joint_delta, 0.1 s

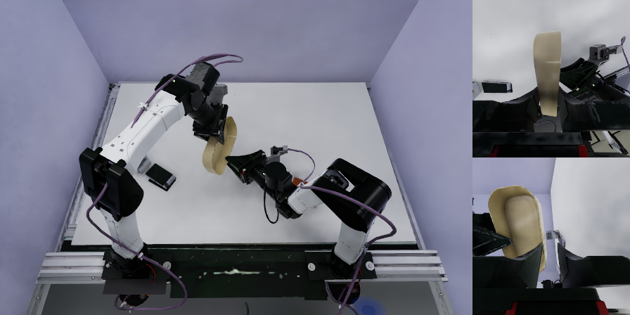R joints 43 107 30 68 6 88, 311 25 105, 78 61 -15, -9 -13 -99, 30. L joints -29 109 109 -68 10 -16, 339 70 192, 25 -34 -91, -29 -92 26, 35. Camera -111 11 849, 50 0 -86, 0 -100 0

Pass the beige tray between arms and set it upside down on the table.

R472402442444444412505 L462506491544433562486
